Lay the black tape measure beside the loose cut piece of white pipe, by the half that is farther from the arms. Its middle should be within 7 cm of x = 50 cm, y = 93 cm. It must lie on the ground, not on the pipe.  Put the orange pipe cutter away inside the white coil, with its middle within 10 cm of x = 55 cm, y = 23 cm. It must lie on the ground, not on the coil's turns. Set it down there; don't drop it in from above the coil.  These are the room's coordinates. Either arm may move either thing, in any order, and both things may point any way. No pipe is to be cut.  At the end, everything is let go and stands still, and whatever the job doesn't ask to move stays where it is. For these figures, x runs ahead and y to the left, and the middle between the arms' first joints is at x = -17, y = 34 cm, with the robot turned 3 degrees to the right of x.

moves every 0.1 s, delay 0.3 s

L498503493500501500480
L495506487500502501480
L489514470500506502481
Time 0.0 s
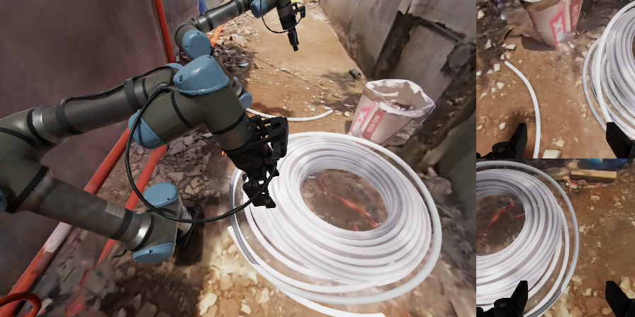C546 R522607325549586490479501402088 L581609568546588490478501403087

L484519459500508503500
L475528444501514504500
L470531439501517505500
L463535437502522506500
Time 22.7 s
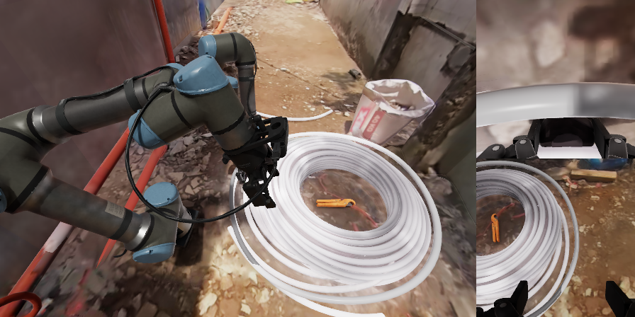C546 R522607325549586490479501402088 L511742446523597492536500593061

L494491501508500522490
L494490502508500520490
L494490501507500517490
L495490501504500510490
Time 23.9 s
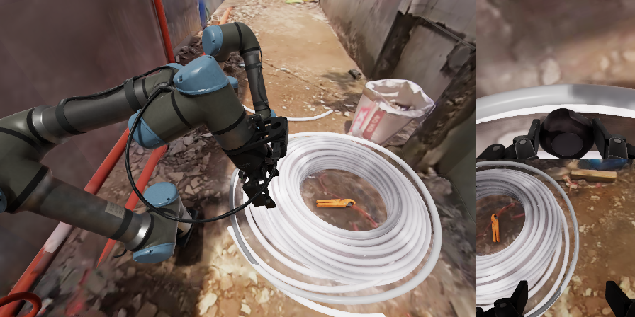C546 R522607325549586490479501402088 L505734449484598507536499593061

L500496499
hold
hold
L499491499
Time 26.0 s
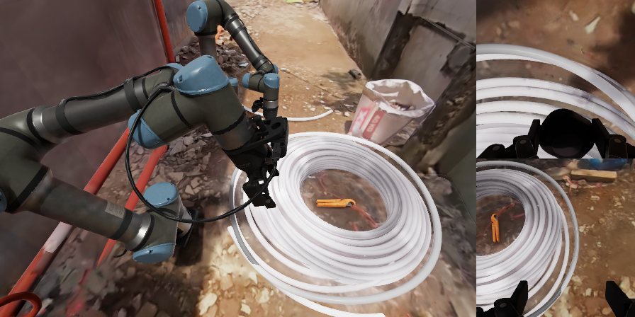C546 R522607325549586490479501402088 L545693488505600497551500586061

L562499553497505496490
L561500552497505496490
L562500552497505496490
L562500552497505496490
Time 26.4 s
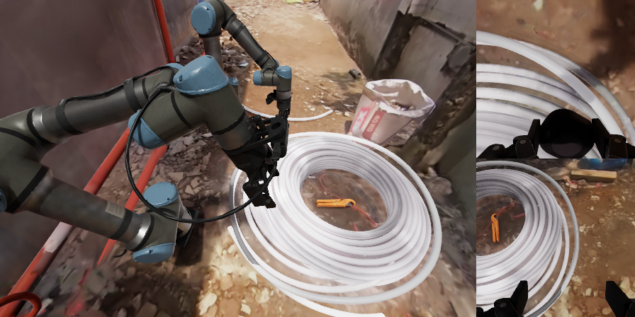C546 R522607325549586490479501402088 L567693507511599493556500583061

L562499553497504496490
L562499552497504496490
L562500552498503497490
L563500552498503498490
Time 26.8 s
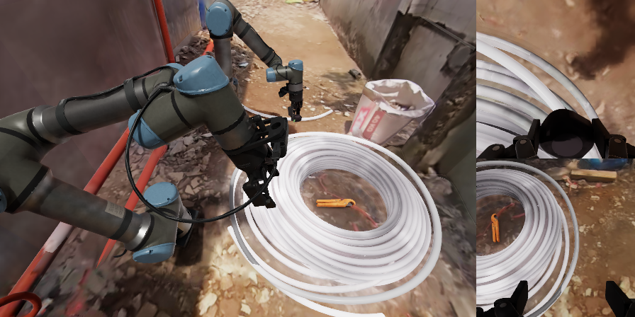C546 R522607325549586490479501402088 L589693526515598488562500579061

L562504553
L561507553
L559516551
L559521550
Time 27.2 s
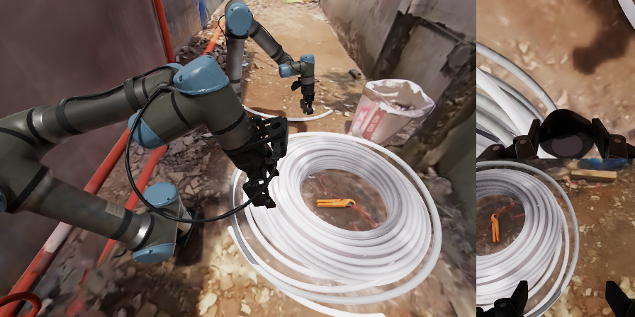C546 R522607325549586490479501402088 L611693545518597485565500576061

L554535546
L552542544
L541557536
L535564530
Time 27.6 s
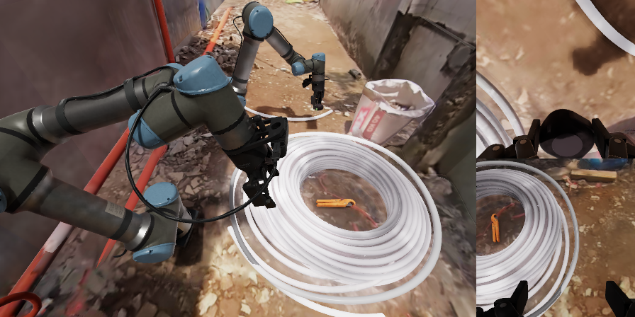C546 R522607325549586490479501402088 L632699564518597484565500576060

L521570519
L515569512
L506559505
L503550502
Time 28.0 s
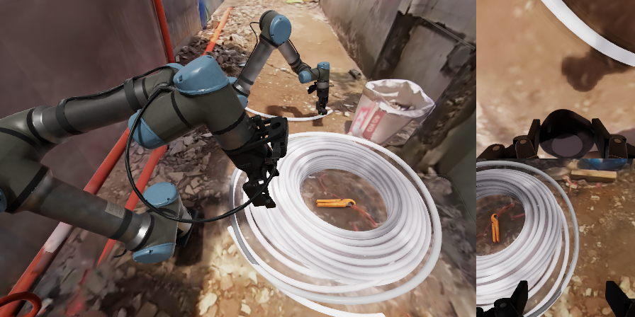C546 R522607325549586490479501402088 L647719576518597484565500576060

L501533501
L500523501
L501510501
L500504501
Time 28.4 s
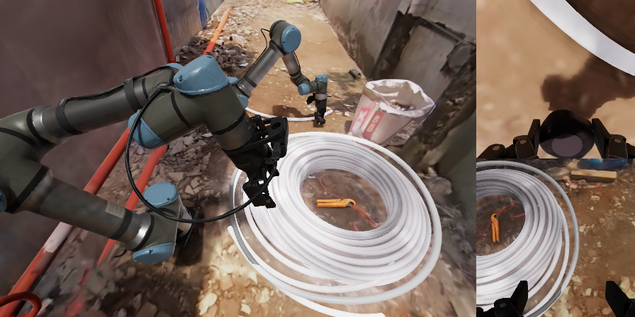C546 R522607325549586490479501402088 L649740578518597484565501576060

hold
hold
hold
L501501500
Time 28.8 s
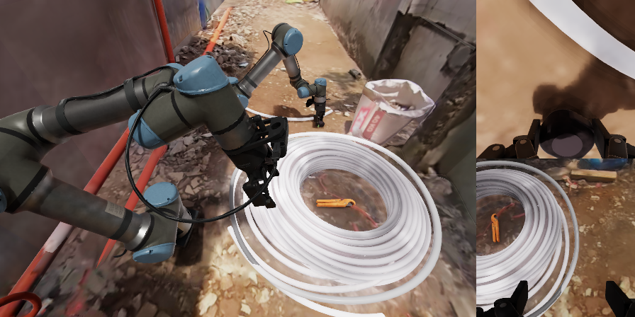C546 R522607325549586490479501402088 L649744578518597484565501576060

L501502500
L501503500
L500503500
L500502500
L500502500
L500503500
L500504500
L500503500
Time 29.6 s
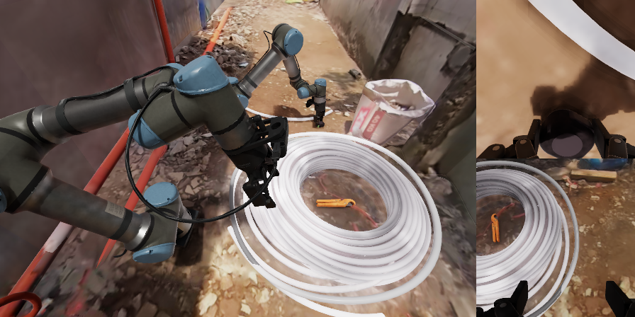C546 R522607325549586490479501402088 L649745578518597484565500576060

L500500500
hold
hold
hold
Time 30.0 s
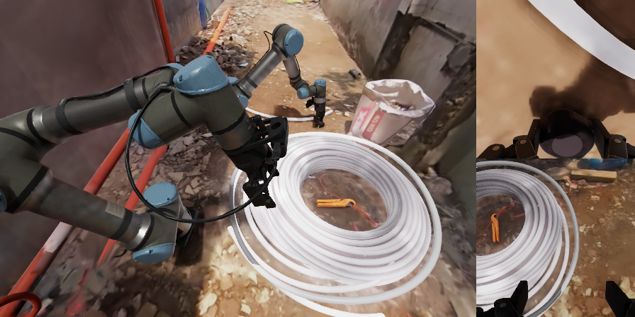C546 R522607325549586490479501402088 L650745578518597484565500576060

L500500500500500500527
L500500500500500500527
L500499500500500500527
L500498500500500500522
L499492501500500500508
L498486503
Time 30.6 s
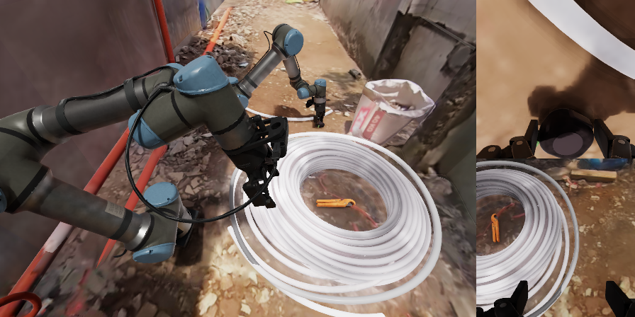C546 R522607325549586490479501402088 L649745578518597484565500576072

L495470504
L493458505
L491444502
L491441500
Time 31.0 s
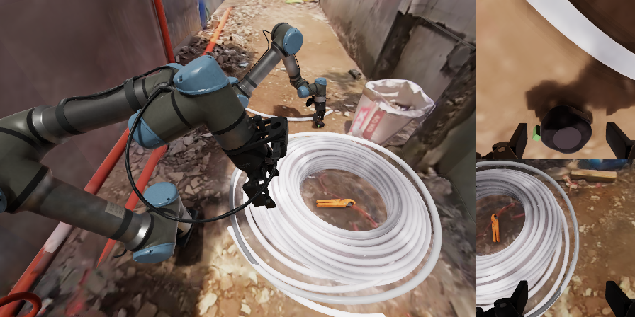C546 R522607325549586490479501402088 L649742579518597484565500576087

L493447497
L495457496
L497472496
L498480496
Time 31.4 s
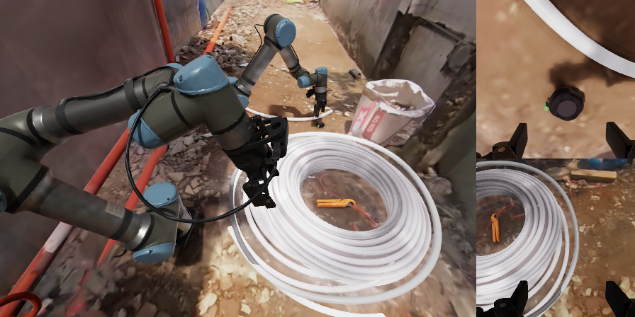C546 R522607325549586490479501402088 L646723579518597484565500576087

L499491498
L500496499
hold
hold
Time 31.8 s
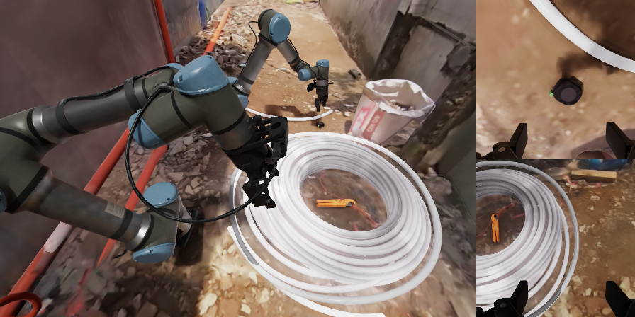C546 R522607325549586490479501402088 L645714579518597484565500576087

hold
hold
hold
hold
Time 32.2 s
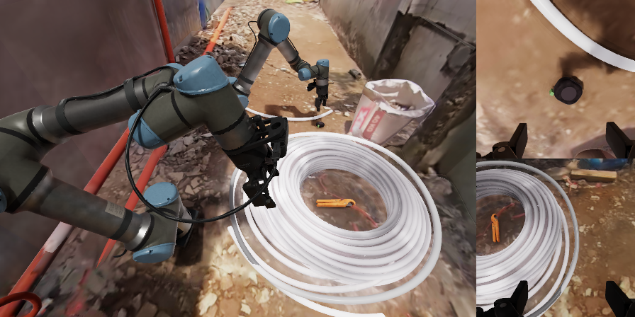C546 R522607325549586490479501402088 L645713578518597484565500576087

hold
hold
hold
hold
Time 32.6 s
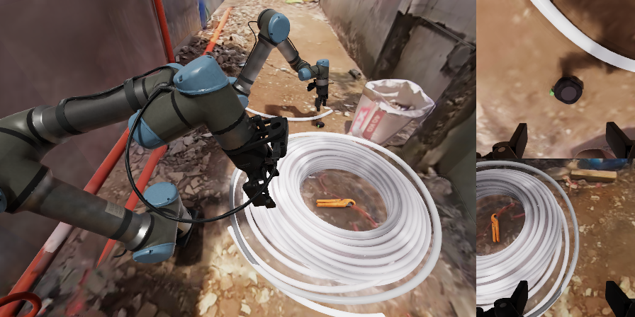C546 R522607325549586490479501402088 L645713578518597484565500576087

hold
hold
hold
hold
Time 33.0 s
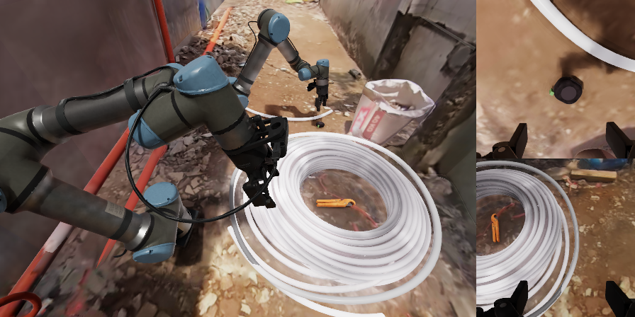C546 R522607325549586490479501402088 L645713578518597484565500576087

done
